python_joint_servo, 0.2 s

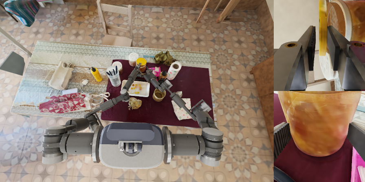R joints -62 75 43 -80 8 28 25, 676 -72 54, 79 43 -43, 48 -88 1, 71. L joints -103 -100 149 -76 57 40 21, 665 -40 145, 88 -38 -28, -26 9 -96, 15. Camera 21 -14 1271, 33 0 -94, 1 -100 1
right.servo_j([-1.076, 1.303, 0.757, -1.390, 0.133, 0.492, 0.434])
right.gripper.move(0.071)
left.servo_j([-1.801, -1.746, 2.605, -1.320, 0.992, 0.700, 0.365])
left.gripper.move(0.015)

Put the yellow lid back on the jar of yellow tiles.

right.gripper.move(0.070)
left.servo_j([-1.795, -1.736, 2.616, -1.341, 0.982, 0.715, 0.384])
left.gripper.move(0.017)
